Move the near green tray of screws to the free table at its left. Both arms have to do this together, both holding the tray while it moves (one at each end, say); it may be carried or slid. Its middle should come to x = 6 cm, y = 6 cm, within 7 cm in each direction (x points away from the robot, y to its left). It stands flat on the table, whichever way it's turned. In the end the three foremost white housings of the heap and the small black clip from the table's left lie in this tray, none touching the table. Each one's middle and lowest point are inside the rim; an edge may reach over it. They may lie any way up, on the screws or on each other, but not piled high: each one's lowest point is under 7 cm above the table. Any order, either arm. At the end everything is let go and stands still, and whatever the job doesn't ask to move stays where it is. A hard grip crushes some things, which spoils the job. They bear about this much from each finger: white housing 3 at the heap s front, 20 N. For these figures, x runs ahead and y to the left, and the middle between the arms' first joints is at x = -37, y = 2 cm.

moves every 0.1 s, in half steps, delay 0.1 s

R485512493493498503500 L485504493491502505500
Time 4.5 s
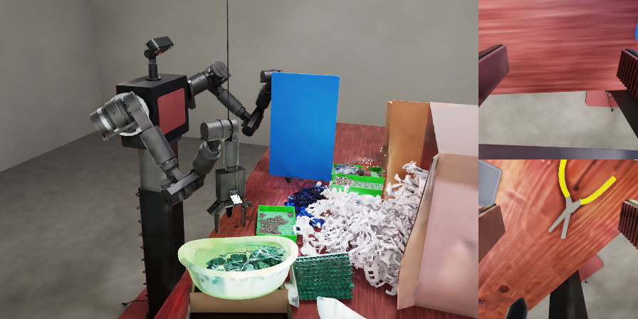C520 R493689583497600501411498455087e456660617 L551687802499600500465499406087e524660842

R472524487484494504500 L469506486484504508500
R461532487481492505500 L443514472471504515500e460518547
R456534491479490508500e454540532 L420518457459508522500e438526562
R462526495485492506500e456534508 L408518449457506527500
R473520502491496504500 L403516436456504530500
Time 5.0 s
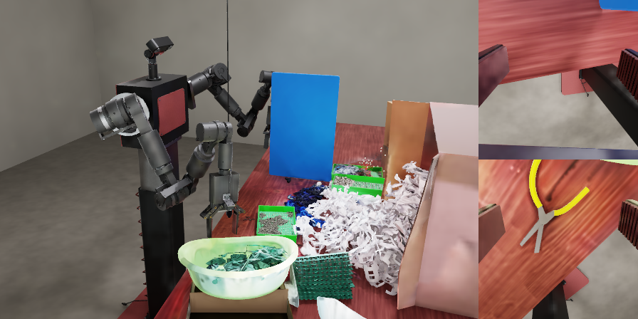C520 R484695580493599486413487453087e446665612 L536691793482594473462468413087e512666848

R477516500492492501500e407508310 L399512418454504530500e406550501
R476512498492490501500e404478284 L403508408456500530500e403546492
R459512498492486507500e415452301 L413504400459496528495
R455514500493484509500e434430335 L421500391462494525495
R466512500495484508500 L436498381466492517495
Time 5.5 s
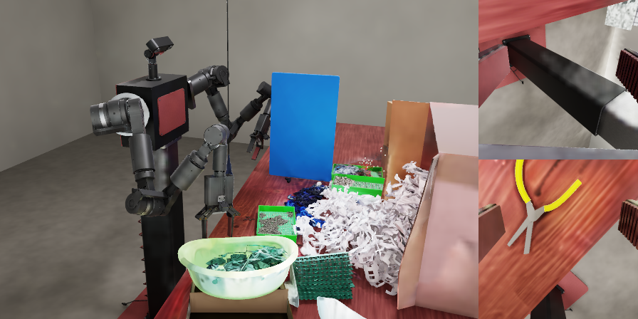C520 R480698581495598479413485453087e430658578 L512693768461569439475429435082e490677845

R473510502496488506500e469390379 L449496376471490513500
R476508505497492503495e478352374 L470494370478486508500e436514466
R472502500495490504495 L491494367482482504500e450506476
R473502502495492504495e508268418 L517500374492478495500
R474502505496492501500 L540502378500474489500
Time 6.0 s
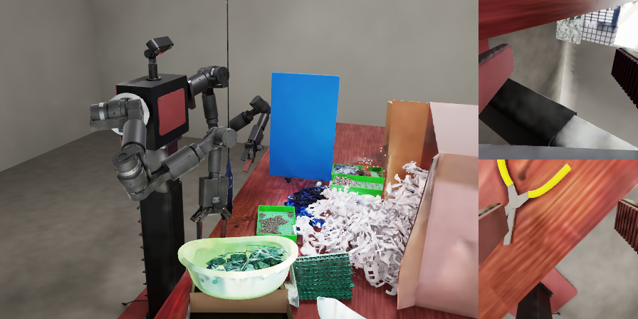C520 R476701584494597477416483448081e425623550 L508694735470555422487417446081e476682834

R466498500496494501500 L563502389511470483500e521500471
R471496509 L580502401518466478500e547496476
R474496527502494499495 L582506433524466474500
R474496540504492499495 L579502455529462474500
R479490551506492498492 L569498478531462475500e565486456
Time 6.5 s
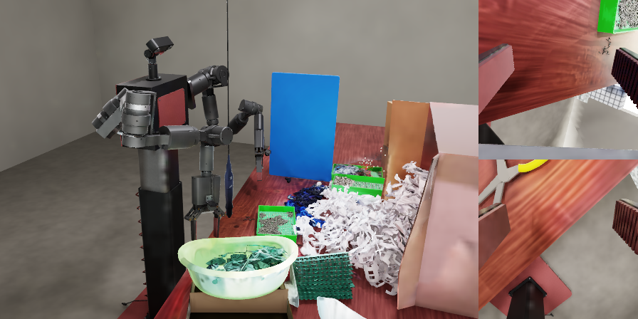C520 R469700589496597476418483445077e428586548 L529696714507571430495431428081e482681822

R483488562507490497500 L560496495532464477500e579480460
R493480577509484495492 L555500516535464478505
R500474590512480491494 L550498526534462483505
R523468600508474488488 L541498536534462487500e564466425
R544464605503466486491 L537496542534462489500e569458427
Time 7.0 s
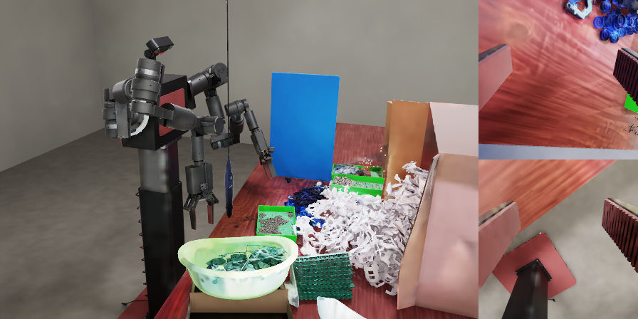C520 R469695610506599485426494433064e437567559 L541698718538586465517456412084e495676806

R570468600496458482487 L539496554539462490500
R584472586488456479493 L534496556537460495500
R598480572483454478489e572482588 L530500562536460499500e542456435
R603486557483454478493e559486583 L528504569537460503500e547454448
R614492536483454477489 L536514574534466504500
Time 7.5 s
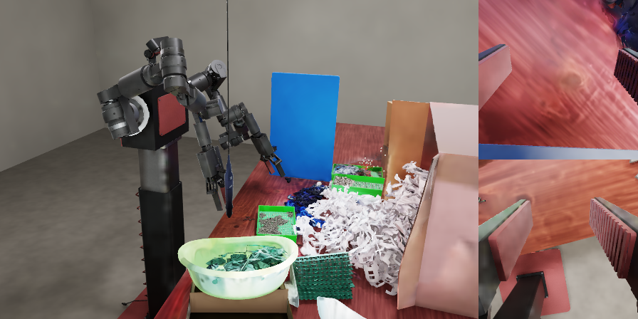C520 R492688632531594483458498409043e454558578 L550700736545589513549488414084e506667791

R620496517483456477494 L537526576529470504500
R621504491485462484491 L530532557516480503500
R619508470488468490495 L524534529504492500500e525496527
R608514440493480498494e488536451 L511520513e527492522
R596520421494488507500e483544442 L505502507
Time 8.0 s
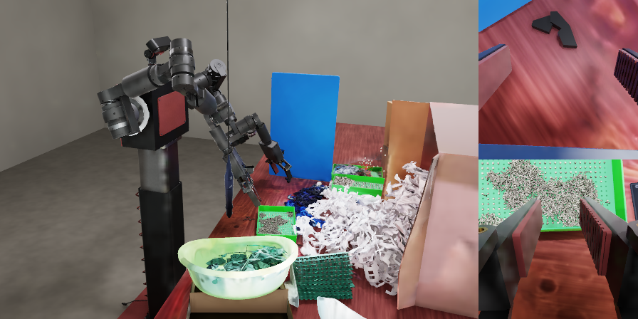C520 R527688627549586486495487401031e457561580 L557708749539586532562501421084e512663790

R579522408499500515500 L502494499
R562524404501508521500 L500494496
R539520423503512518500 L499496496
R522516445503512514500 Le517490504
R509510473501506508500e503522490 Le517490504
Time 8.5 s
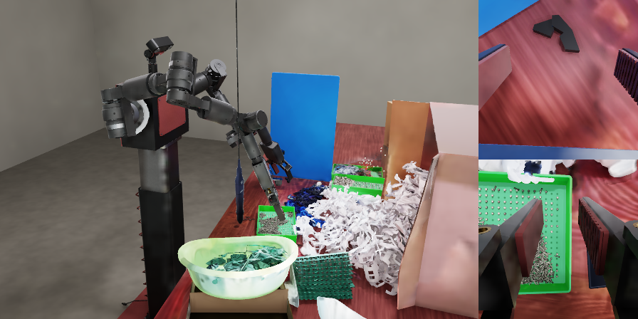C520 R540692610537592485494486401030e455568573 L557708749539587532562501422084e514663791

R501506491e500514494 L504496500
R496506500
R496504500
R496504500
R496504500
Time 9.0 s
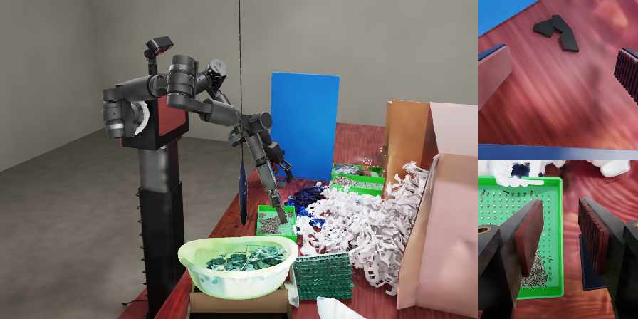C520 R541692608536592484492486401030e456570573 L557708749539586532562501421084e515662792

hold
hold
hold
L515512507
L533524513
L530530517
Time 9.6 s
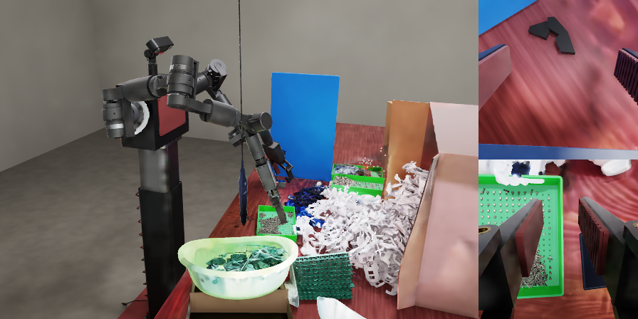C520 R541692608536592484492486401030e456570573 L561711750540586531562500421084e516662794

L521532516
L511520511501498502494
L502506506501498502494e508496504
L500500500500500500488
L502500499502500499488
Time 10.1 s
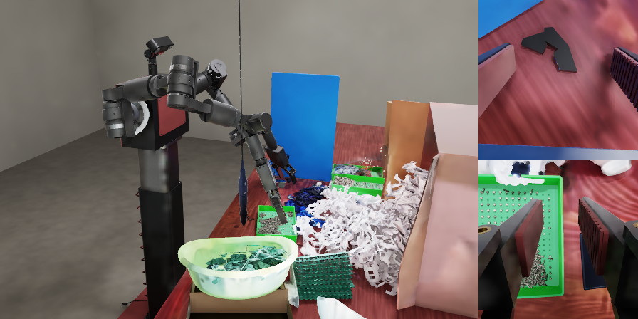C520 R541692608536592484492486401030e456570573 L563714752538587532562501422072e518662797

L500500500500500500488
L500500500500500500488
L500500500500500500488
L500500500500500500488
L501502502500500500488
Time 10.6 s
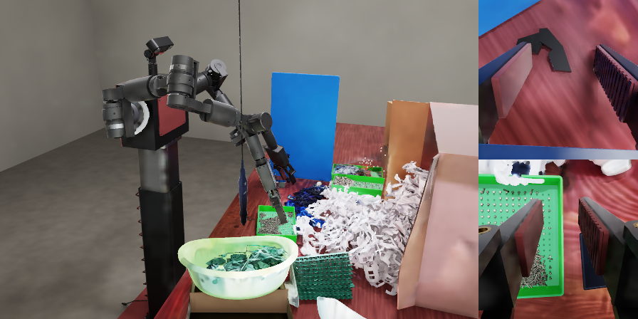C520 R541692608536592484492486401030e456570573 L564713751539587531562500422048e518662796

L498502501500500500488
L496498501500500500488
L498498501500500500488
L497498499500500500488
L497498499501500502488
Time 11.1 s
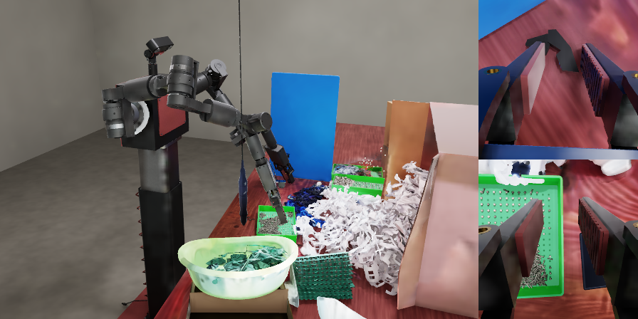C520 R541692608536592484492486401030e456570573 L564713751540586531562500422026e518662796

L498500501501500502488
L500502500500500500488
L500500500500500500491
L498500501500500500492
L499502503500500500495
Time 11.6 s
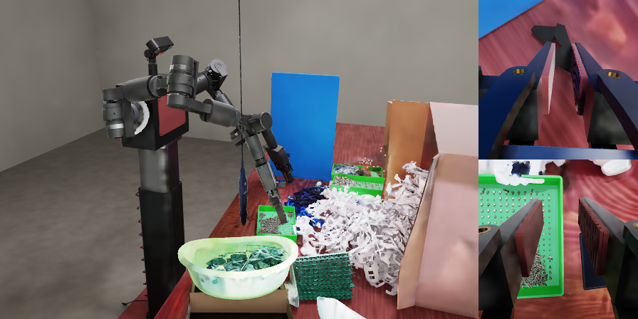C520 R541692608536592484492486401030e456570573 L564713751539586531562500422014e518662796

L501502502500500500495
L500500500500500500504
hold
hold
hold
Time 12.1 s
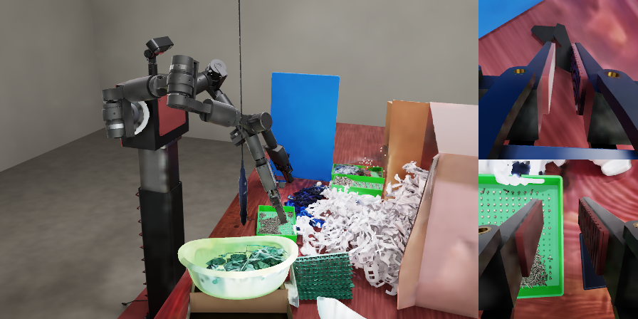C520 R541692608536592484492486401030e456570573 L564713751540586531562500422014e518661795

L493482492
L485464484
R498500501 L475450450497508493500
R497500499499500498500 L465442419495514487500
L460452393494520483500
R497500497499500496500 L459466381493524481500e488472440
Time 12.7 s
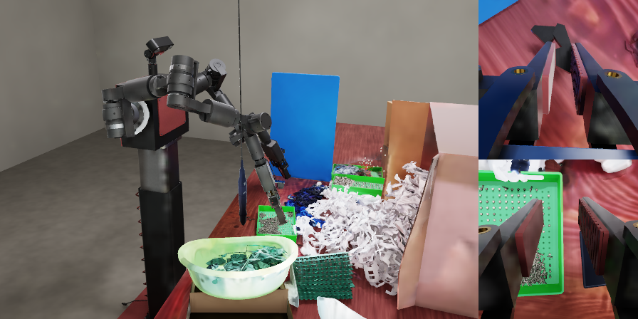C520 R540693608536592484492486401030e456570573 L557702737548584526555495417014e516658786

R497500497 L460480376493526481500e488470445
R495502498497498497500 L465486374493528481500
R497500497496500495500 L465490372492528484500
R497500497498500494500 L467492372490528485500
R496500500498498494500 L469492373491528488500e491460452
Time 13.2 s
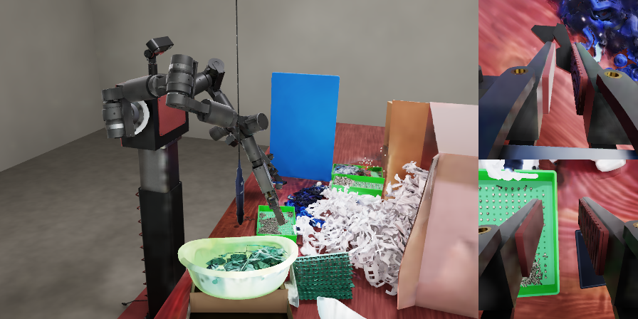C520 R539693607539590482491485402030e455569572 L548699704564576506532481407014e511651771

R496500500 L469492373492528490500e496452450
R496500500497500497500 L476486372495530493500
R497500497496500495500 L475488371499532496500
R497500499 L481498375500532500500
R496500500499498496500 L485508380503530501500e484442452
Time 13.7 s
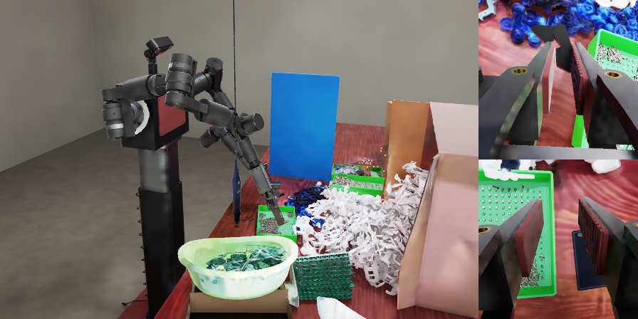C520 R538693606542588480491482402030e455568572 L541699668565574484501478402014e506640759

L497528412503520501500e483450460
R497500499 L506542438504514499500
R497500499499500498500 L504542466502506499500
L503530484
L502516493500502500515
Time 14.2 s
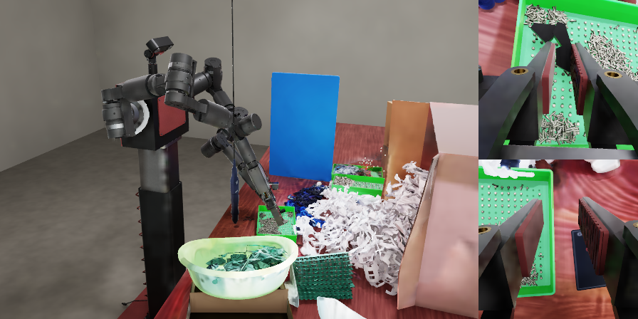C520 R537693606543588480491482402030e454568572 L541708656563575480493480402014e502633752

L500500496500502500515
L501498497500500500512
L502498499
hold
hold
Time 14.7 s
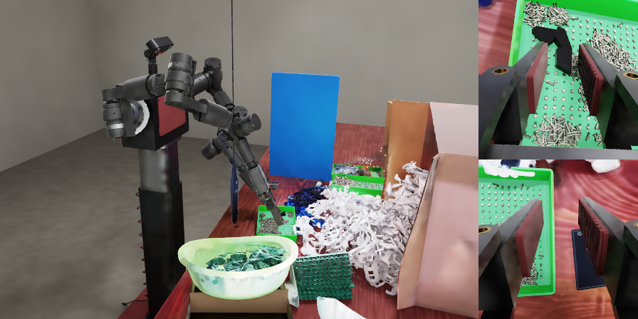C520 R537693607544588480491482402030e455569572 L541708656563575479492480402027e503631752

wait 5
R502508499 L496480501
R502516499 L494462502
R504526500 L489452515504500500500
R504538500 L483450528507500502500e529460498
R504546499 L482474539515500505500e521460494
R504550499 L489498549523502504500
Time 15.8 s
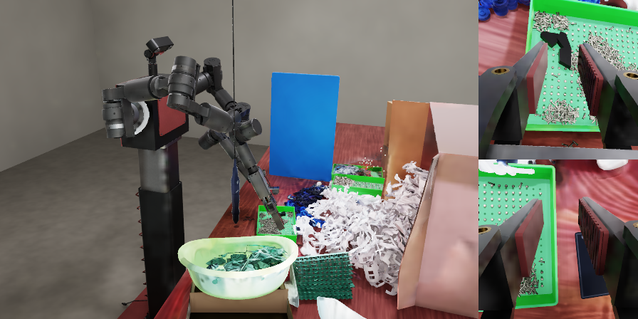C520 R539701606544587480491482402030e457572573 L537699662561578486491488401027e505627751

R504544499 L491530533517500504500
R502534499e510532498 L497556516510500503500
R502524499e505526496 L499552509
R500518500 L500540504e494496496
R500508500500500500470 L498522501502500499473e498488494
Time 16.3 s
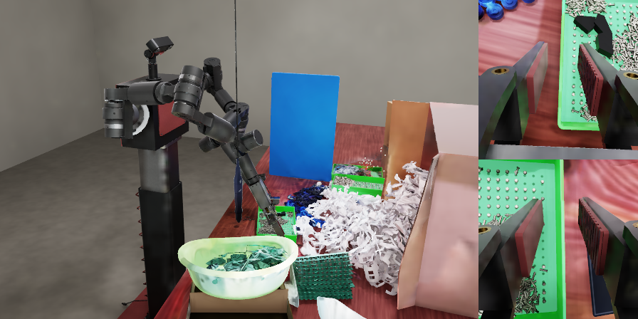C520 R539709606544588480491482402024e459577574 L536710666559580491492495400022e504627750

R500502500499500498470 L500502500502500499473
R502500499499500498483 L502498499500500500485
hold
hold
hold
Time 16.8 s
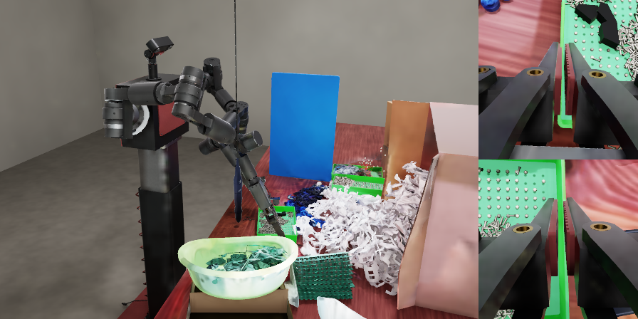C520 R540708607545587480490483402004e460577574 L537710666559580492492496400003e504626750

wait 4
R484496508 L482498509
R468494516 L467494519
R464480541501492502496 L453480541500492500498
R468466563500488500496 L445466557500488500498
R482456582500482500496 L445456574500486500498e523480504
R494450596500478500496e510494515 L454450588500480500498e526476505
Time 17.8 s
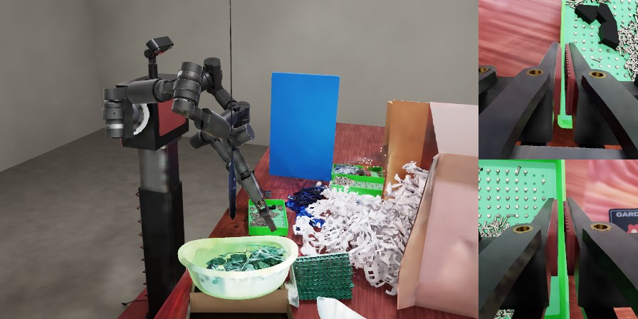C520 R531703620545588484499483401004e461575577 L523704679559580496501495400003e507626752

R503460606500482500496e523510528 L466458596502482499498
R508472612500484500496 L474472602502484499498
R510488618500486500496 L482488605502488499498
R514498617500488500496 L489500607502490499498
R516514616502488499496e544550565 L495514607501490502498
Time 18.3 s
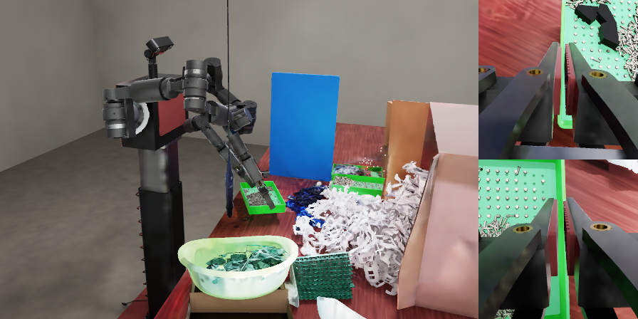C520 R534696648548587491514482403004e468577588 L517697705560580506516495401003e515628758

R517524613502490499496e542562566 L499526605501492502498
R513542587501494502496 L502544580502494499498
R512554562500494500496 L505556554502494499498
R506548532 L504546528
R502538510 L502534512e489542523
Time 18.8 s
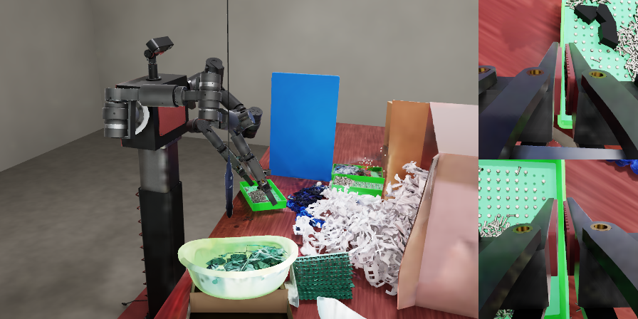C520 R538707668549587494520482404004e476588601 L517708723560580510522496402003e520638768

R501518502500500500519e502524499 L501518502500500500521e489532515
R499506503500500500519e500514496 L499508503500498500522
R499500503501502502516 L500500500500500500518
R497500503
R499498503
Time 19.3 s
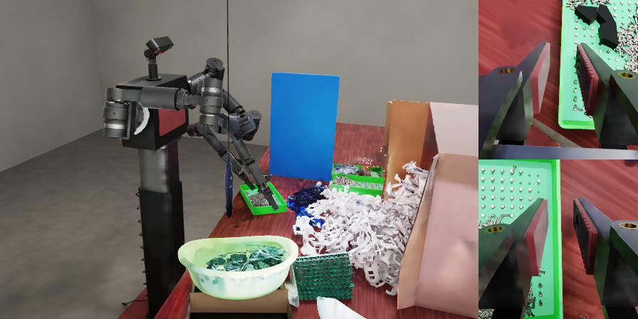C520 R538709667548587493520481404021e476591602 L517710724560580510522496402023e519641770

R500498504
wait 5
R500480494501502497500 L493480503499500503500
R498460490 L487460505500498504500
R503444458505512492508 L458446520496492517500
R507436429511524485508 L432440536491486527500e484534515
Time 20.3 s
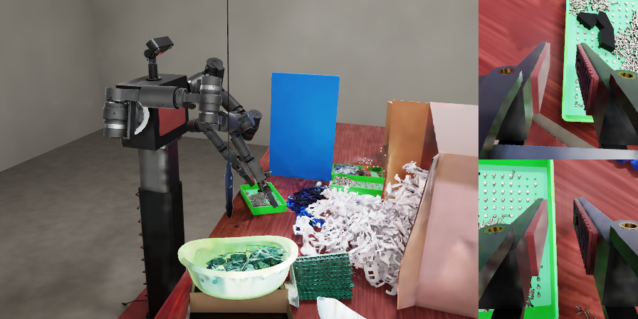C520 R538700662551586493512485402025e473588595 L511700727553584510527495404023e519645773

R513450397511532479517e464490415 L428460564493486539500e483560541
R517464374512540476513e459508413 L425480586495484549500
R517484370510540475524 L455498602501486549500
R519498369507540474518 L480510612505490547500
R524516388504532477530 L498512591507492536500
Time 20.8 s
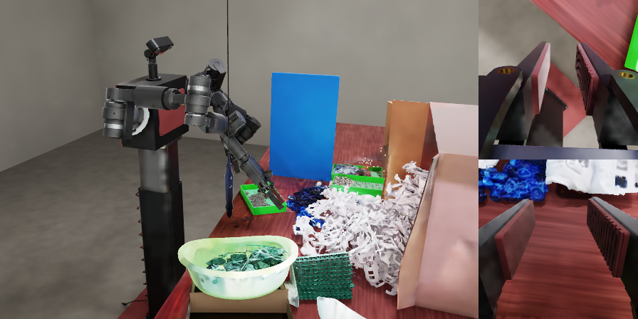C520 R543693634564574482476497403053e466588581 L498697748516598513537506407023e519654784

R526530411500524483521 L508510561508496522500
R528536444499514492519 L507506529504498509500
R530538472499504498509e499540496 L504502509
R517524489500502500505e498528494 L501500502
R502508495
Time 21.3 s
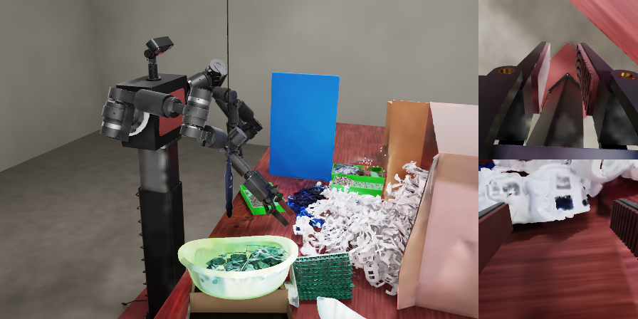C520 R550701619567569474464500407078e465595577 L500698756507598517538513408023e521658795

hold
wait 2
R514512497
R529524493
R543538488
R548548484
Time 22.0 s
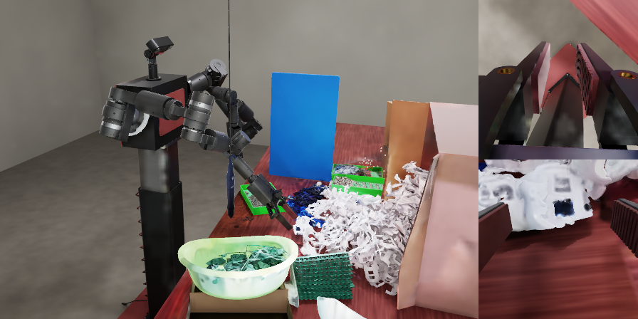C520 R557706618567569474464500407078e465599578 L500698756507598517538513408023e521658795

R536538487
R524528489
R511514496500500500460e497520499
R502504499500500500460e496512495
R500500500502500499460
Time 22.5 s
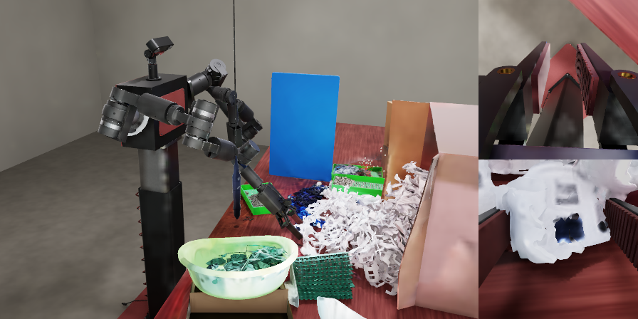C520 R562711617567569474464500407056e466603580 L500698756507598517538513408023e521658795

R500500500500500500460
R500500500500500500460
R500500500500500500460
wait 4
R491480504
R479462508
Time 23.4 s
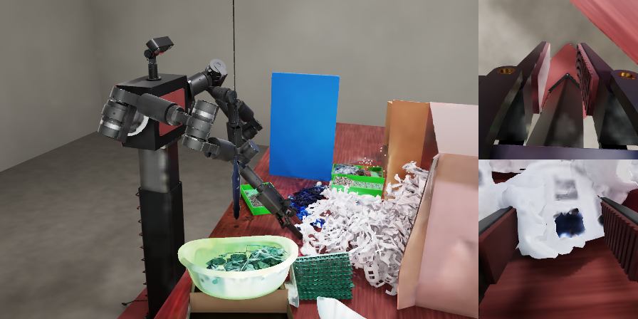C520 R560710617567570474464500407056e465602579 L500698756507598517538513408023e521658795

R464434522
R451414534500496500490
R450424566500488500490e495472491
R451442591500482500490e505490507
R457464612502478499490
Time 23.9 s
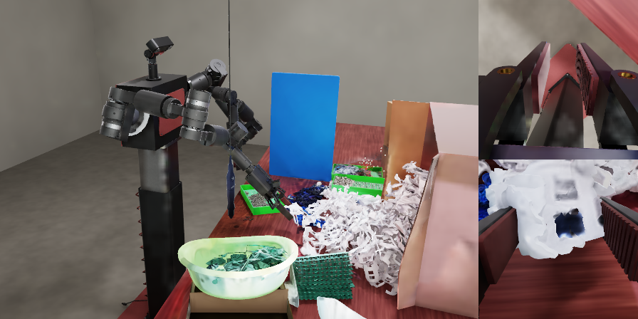C520 R549693629569569479471500404056e465595579 L500698756507598517538513408023e521658795

R462480626500474500490
R463488634500472500490
R465494633500474500490
R462498632500474500490e527530556
R458500633500472500490e526534557
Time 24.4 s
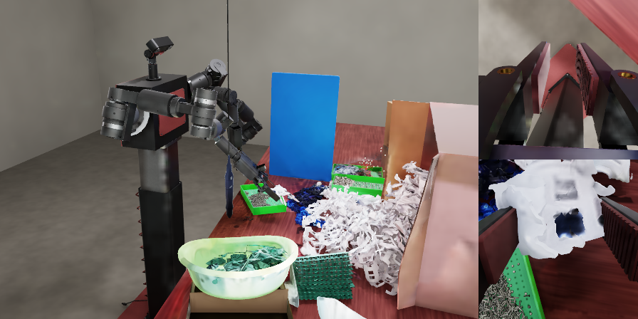C520 R539689663572569495494499400056e472598590 L500698756507598517538513408023e521658795

R453504631502474499490
R450506628502476499490
R448508629500474500490
R447512627500474500490
R448520618500478500490
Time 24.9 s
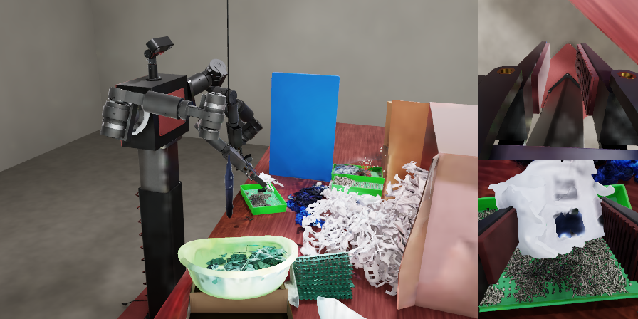C520 R526691696571569513517500402056e477606606 L500698756507598517538513408023e521658795

R451528608500480500490
R465548577500484500490e498552546
R480562544500490500490e492558524
R488554519
R496540501
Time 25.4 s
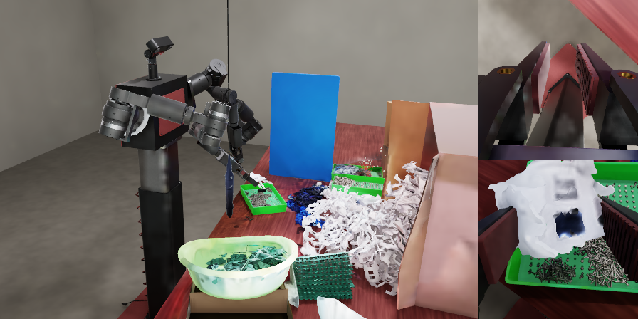C520 R519703713570569521529499404056e477615618 L500698756507598517538513408023e521658795

R498522501498500501514
R498508501498500501512
R498500501501500502511
R500500500500500500505
hold
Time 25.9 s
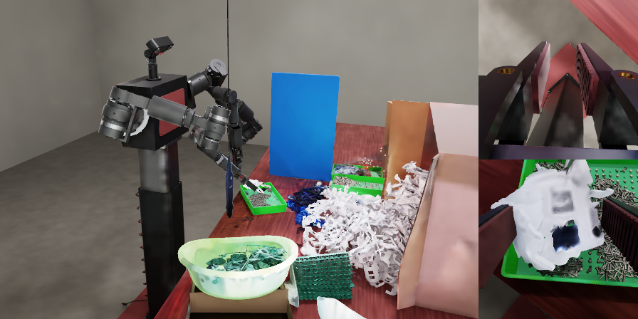C520 R518705713569569521529500404066e477617619 L500698756507598517538513408023e521658795

hold
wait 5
R494480496
R486458492
R492438478502502499500
R500428461502506499500
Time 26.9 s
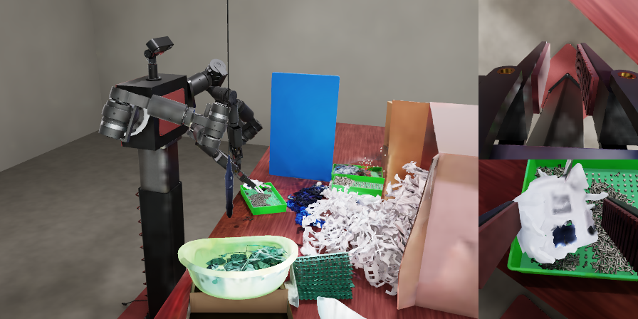C520 R516698711569569520529499404066e477613616 L500698756507598517538513408023e521658795

R526440433500514500500
R552456410500520500500
R564474392499526498500
R568486385499530498500
R569496382500532500505
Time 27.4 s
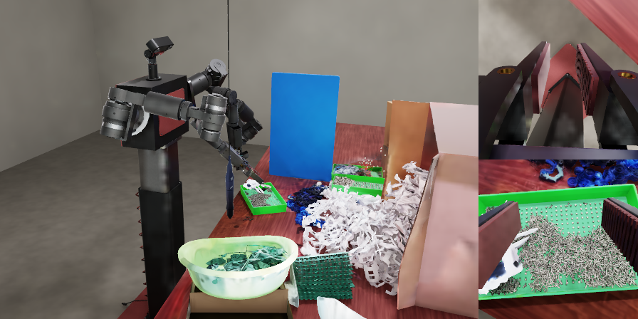C520 R530687685573569505507499400066e476605603 L500698756507598517538513408023e521658795

R569500382502534499505e483508449
R568504380499536498506e483516455
R565508384500534500500
R566512385500534500500
R569514382499534498500
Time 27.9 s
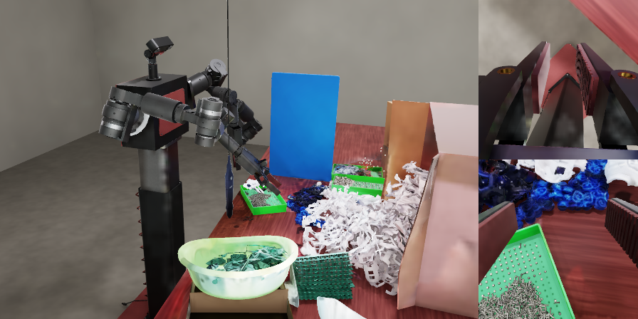C520 R547689657572568484479499402071e473607593 L500698756507598517538513408023e521658795

R564524392499528498500
R563534401500524500500e485534478
R550536434500514500500e486538486
R534536466502506499500
R518520487
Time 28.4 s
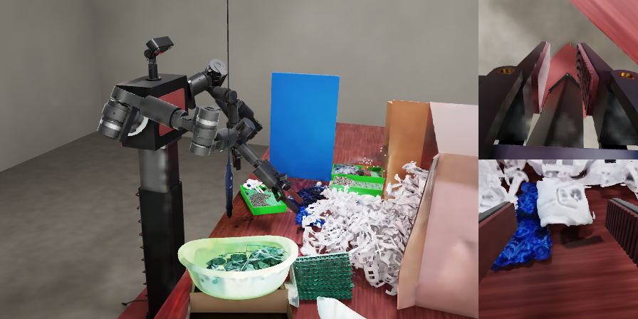C520 R561696637568568472462500407071e470611589 L500698756507598517538513408023e521658795

R504506494
hold
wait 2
R514514497
R527528492
R537540484
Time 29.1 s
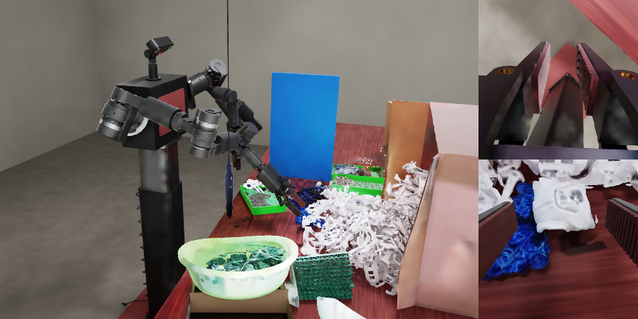C520 R565700635568568472462500407071e470614589 L500698756507598517538513408023e521658795

R544546481
R535538485
R524528489
R512514493498500501460
R504504499500500500460
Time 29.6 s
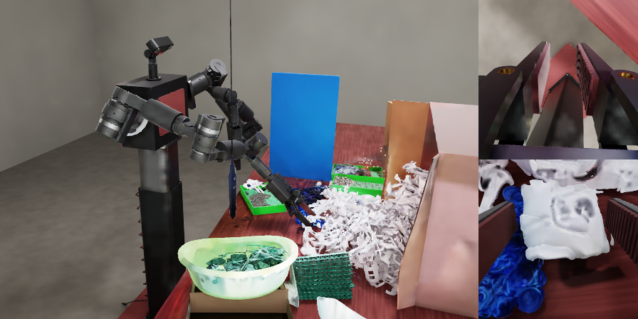C520 R573707632568567472462500407056e470618591 L500698756507598517538513408023e521658795

R500500500500500500460e496508495
R497502499501500502460
R498502501501500502460
R498502501500500500460
hold
